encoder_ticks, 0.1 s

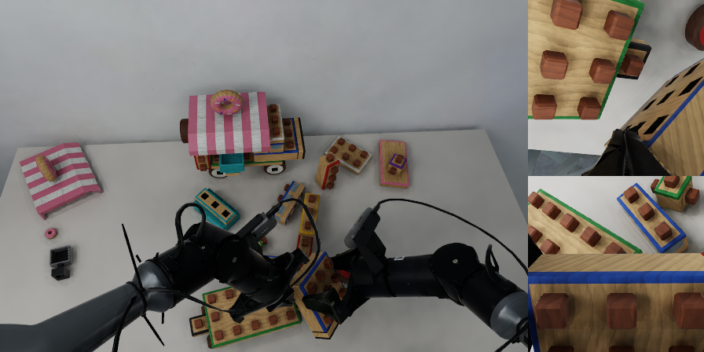R joints 14 75 -33 64 44 -76, 222 -97 134, 20 70 -69, 74 -57 -35, 95. L joints -48 95 -68 -26 49 -65, 198 -32 138, -3 -45 -89, 52 -77 37, 0. Camera 14 15 800, 54 -3 -84, -5 -100 0
2207,2900,1673,2772,2550,1186,95,1506,3127,1280,1755,2601,1305,0

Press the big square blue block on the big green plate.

2214,2886,1653,2788,2585,1194,54,1500,3124,1263,1741,2582,1306,0
